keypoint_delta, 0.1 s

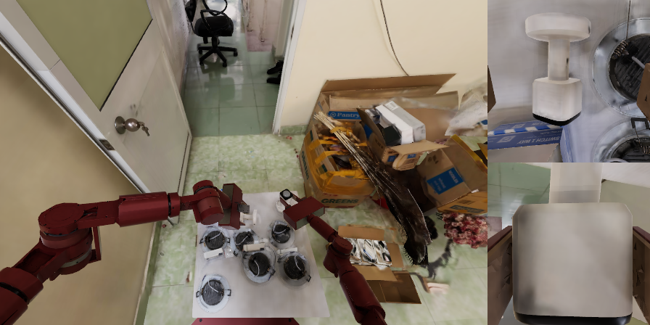R 184 790 366, -44 46 78, -88 -5 -47, 46. L -10 741 279, 36 93 10, -7 14 -99, 70. Base. Camera 874, 0 82 57, 100 1 0

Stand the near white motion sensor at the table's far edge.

R500501504489498495511499507 L500500500500501496500499505 B500500500
